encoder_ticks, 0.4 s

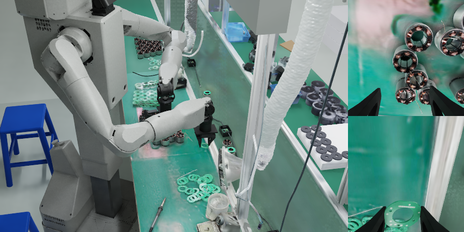R joints -49 -20 72 84 37 -28 88, 544 44 91, -1 -1 -100, 86 51 -1, 41. L joints 48 50 -85 -125 -36 24 83, 330 92 111, 0 0 -100, -61 79 0, 56. Camera 937 -1452 1307, -28 78 -56, 94 34 0
1489,1817,2863,3007,2472,1730,3052,41,2591,2617,1078,624,1640,2323,2989,56

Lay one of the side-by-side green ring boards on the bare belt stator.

1413,2001,2893,2766,2436,1759,3013,0,2598,2614,1041,640,1643,2331,2952,58
